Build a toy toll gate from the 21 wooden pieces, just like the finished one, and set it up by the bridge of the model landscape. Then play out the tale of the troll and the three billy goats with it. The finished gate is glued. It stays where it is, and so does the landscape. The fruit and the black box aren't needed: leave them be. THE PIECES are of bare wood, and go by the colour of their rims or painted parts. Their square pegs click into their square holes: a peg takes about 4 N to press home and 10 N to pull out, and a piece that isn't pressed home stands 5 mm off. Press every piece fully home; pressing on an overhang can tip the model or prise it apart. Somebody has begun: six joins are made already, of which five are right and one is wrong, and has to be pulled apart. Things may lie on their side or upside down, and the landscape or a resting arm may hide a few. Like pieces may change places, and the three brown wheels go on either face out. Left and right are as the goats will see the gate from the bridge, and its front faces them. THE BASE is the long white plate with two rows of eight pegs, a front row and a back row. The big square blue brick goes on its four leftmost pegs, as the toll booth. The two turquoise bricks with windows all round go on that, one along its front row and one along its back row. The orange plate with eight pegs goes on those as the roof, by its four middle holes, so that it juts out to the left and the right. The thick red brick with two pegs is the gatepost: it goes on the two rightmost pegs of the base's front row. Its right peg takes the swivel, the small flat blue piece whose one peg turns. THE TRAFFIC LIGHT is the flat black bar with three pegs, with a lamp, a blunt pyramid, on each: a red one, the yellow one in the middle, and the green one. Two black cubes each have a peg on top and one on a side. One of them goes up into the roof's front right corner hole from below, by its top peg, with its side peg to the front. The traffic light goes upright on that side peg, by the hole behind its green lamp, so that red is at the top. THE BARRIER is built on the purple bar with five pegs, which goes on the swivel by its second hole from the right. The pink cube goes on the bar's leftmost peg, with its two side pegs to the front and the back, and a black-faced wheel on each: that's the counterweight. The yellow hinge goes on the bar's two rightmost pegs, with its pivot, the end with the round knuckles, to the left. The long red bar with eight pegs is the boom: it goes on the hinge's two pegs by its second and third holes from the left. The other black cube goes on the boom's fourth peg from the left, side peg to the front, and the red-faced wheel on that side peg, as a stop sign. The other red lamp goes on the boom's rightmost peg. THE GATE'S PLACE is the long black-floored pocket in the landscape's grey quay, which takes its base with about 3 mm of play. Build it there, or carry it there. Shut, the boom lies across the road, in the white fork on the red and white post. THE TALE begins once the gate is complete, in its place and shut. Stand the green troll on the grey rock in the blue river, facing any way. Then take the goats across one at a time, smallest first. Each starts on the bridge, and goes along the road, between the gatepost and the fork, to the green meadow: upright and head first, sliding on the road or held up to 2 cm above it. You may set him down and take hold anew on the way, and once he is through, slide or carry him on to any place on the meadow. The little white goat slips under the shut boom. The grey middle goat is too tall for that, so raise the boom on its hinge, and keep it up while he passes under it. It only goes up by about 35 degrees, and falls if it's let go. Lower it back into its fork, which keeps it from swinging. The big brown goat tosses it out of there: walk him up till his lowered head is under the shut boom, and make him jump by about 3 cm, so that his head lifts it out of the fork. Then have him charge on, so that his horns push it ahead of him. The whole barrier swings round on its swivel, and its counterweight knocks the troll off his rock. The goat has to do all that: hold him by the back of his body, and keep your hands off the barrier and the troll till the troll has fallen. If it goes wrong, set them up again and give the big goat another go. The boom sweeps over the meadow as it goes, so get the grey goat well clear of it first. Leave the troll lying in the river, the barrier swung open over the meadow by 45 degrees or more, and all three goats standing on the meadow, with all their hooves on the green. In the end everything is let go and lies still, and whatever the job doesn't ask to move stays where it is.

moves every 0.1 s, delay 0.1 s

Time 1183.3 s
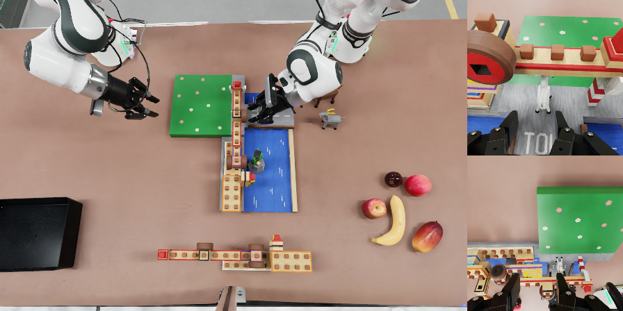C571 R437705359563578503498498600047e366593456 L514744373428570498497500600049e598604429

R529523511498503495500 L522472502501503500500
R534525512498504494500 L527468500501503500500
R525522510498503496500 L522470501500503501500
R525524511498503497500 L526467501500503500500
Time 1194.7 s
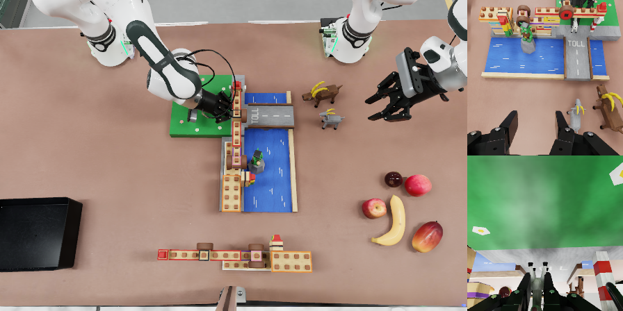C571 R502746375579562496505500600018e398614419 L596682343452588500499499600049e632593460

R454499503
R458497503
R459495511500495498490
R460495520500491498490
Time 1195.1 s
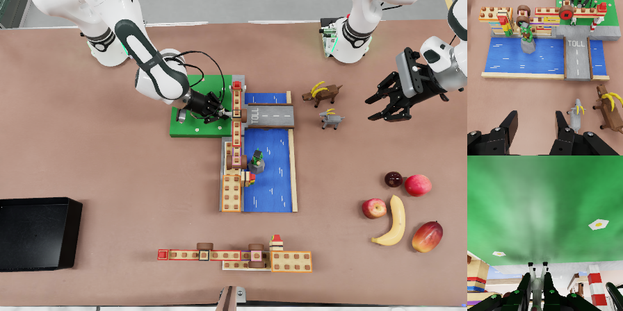C571 R491747374577563496506499600018e394611420 L596682343452588500499499600049e632593460

R467495522500490498490
R475495532500486498490
R484495540500483498490
R491495540500483498490
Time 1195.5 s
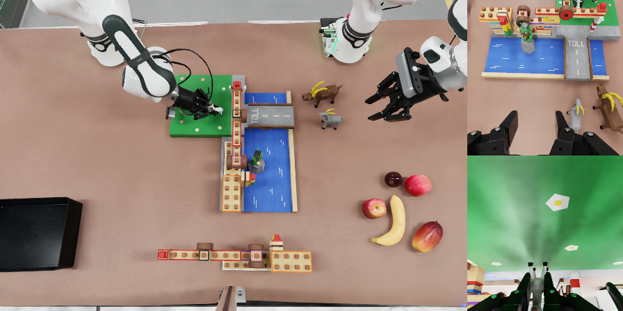C571 R481747381578563502498499600018e390607423 L596682343452588500499499600049e632593460

R498496545500482499490
R503496548500481499490
R506496545501482499490
R508496547501481499490
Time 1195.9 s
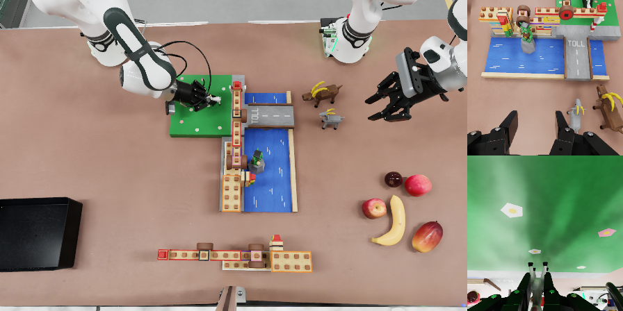C571 R480747392577563513483500599018e388605425 L596682343452588500499499600049e632593460

R508496548501481499490
R507496541501484499490
R506496539502485499490
R505495534501486500490
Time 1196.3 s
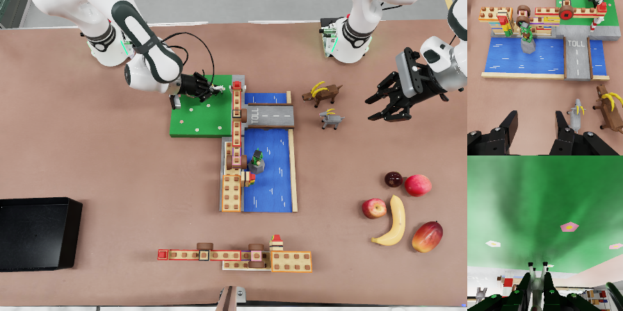C571 R482747404574563525468500595018e389605427 L596682343452588500499499600049e632593460

R505495531502487500490
R504495522502491500490
R503495520502492500490
R502495519502493500490
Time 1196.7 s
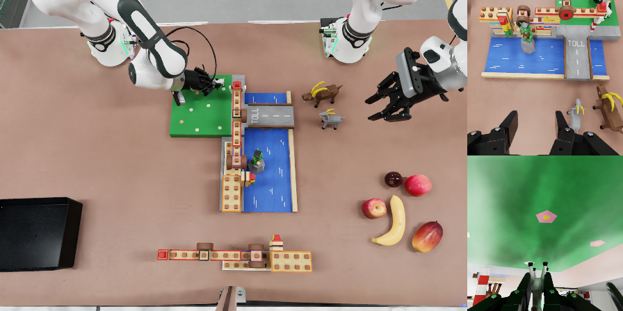C571 R483747412571563531459501591018e390605428 L596682343452588500499499600049e632593460

R502495518502492500490
R502495517502493500490
R502497513502494500490
R501500510502496500490
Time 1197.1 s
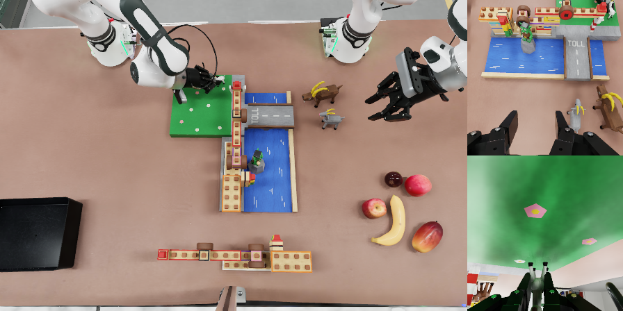C571 R483747414570563534456501590018e390605428 L596682343452588500499499600049e632593460

R501501508502496500490
R501503507502497500490
R502504506502497500490
R502505506502497499490
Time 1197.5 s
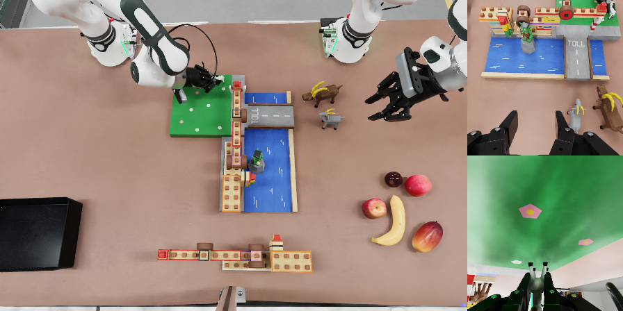C571 R483747415570563534456500590018e390605429 L596682343452588500499499600049e632593460

R503505505502497499490
R503504505502497499490
R504504504502497499490
R504504504502497499490
R504504504502497499490
R504504504501497499490
R503504502
R504503499
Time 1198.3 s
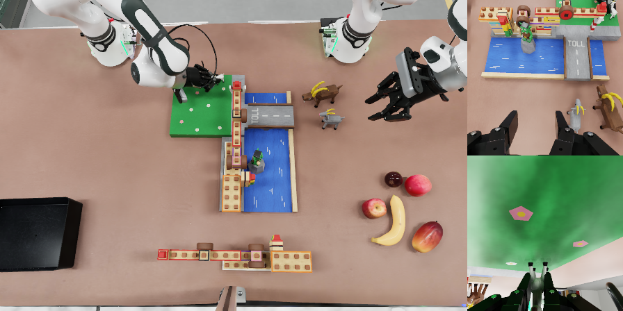C571 R483748417569562536454499589018e391605428 L596682343452588500499499600049e632593460

R504501498
R503500497
R501500498
hold
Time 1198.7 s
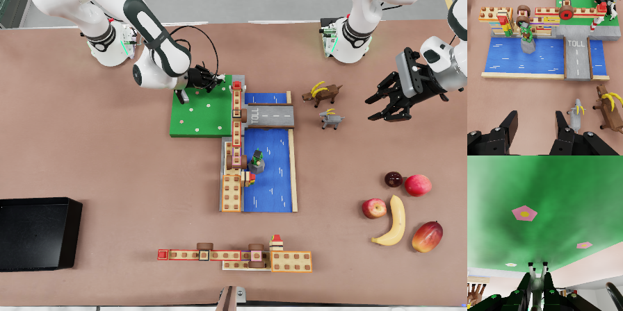C571 R484748417569562537453499588018e391606427 L596682343452588500499499600049e632593460

hold
hold
hold
hold
hold
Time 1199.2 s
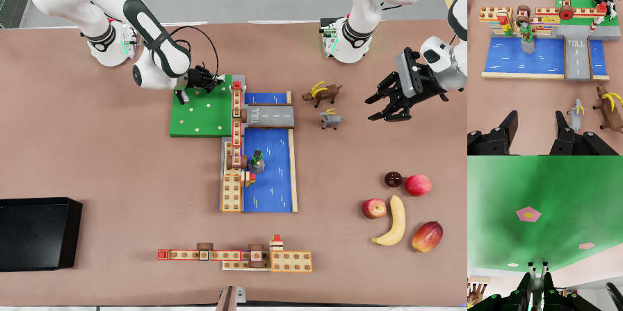C571 R484748416569562537453500588018e391606427 L596682343452588500499499600049e632593460

hold
R499500501500500501530 L502506503503495501507
R499500501500500501530 L505512506506490502508
R491493497500500501530 L507517508510483504507
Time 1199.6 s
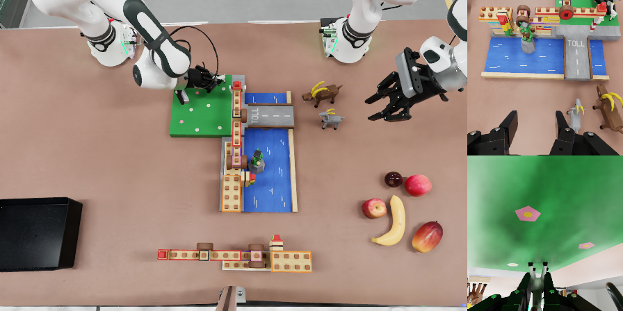C571 R484748417569562537453500588023e391606427 L596682343452588501499499600053e632593460

R483486492500500501520 L508520510512478505500
R477479488501500501507 L507519510514476506500
R472472487 L506518510514475507500
R469467486 L505517509515475507500
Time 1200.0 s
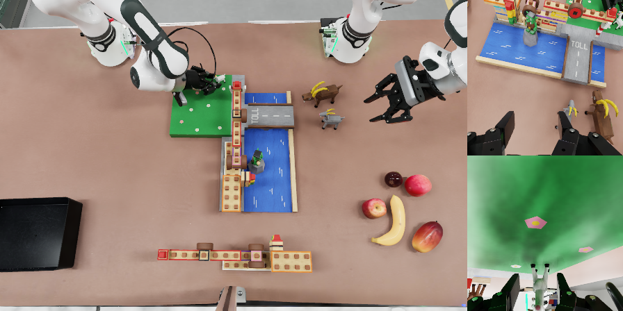C571 R481747414568562538451500587048e389605427 L599689346450587502481488597057e632593460

R467465487 L505516508515474507500
R465463485500502501500 L504514507515476506500
R463462483499502502500 L504512505514477506500
R466464484499502503500 L502510503512481506500
